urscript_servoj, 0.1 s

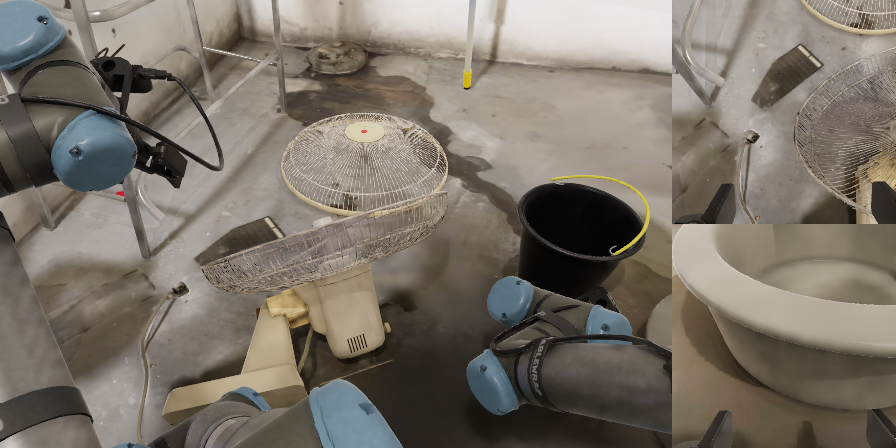R joints -53 -84 -145 -71 46 130, 356 -437 87, 12 -79 -60, -99 -16 0, 88. L joints -46 -54 -110 -86 73 41, 374 362 420, 46 -1 -89, -2 -100 0, 88. Camera -200 -2 863, 75 10 -66, 12 -99 -2
servoj([-0.9245, -1.4687, -2.5239, -1.2344, 0.7992, 2.2604]) # right
rq_move(0) # right
servoj([-0.8098, -0.9471, -1.9163, -1.4989, 1.2663, 0.7201]) # left
rq_move(0) # left

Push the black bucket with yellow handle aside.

servoj([-0.8196, -1.4806, -2.5711, -0.9992, 0.7242, 2.0184]) # right
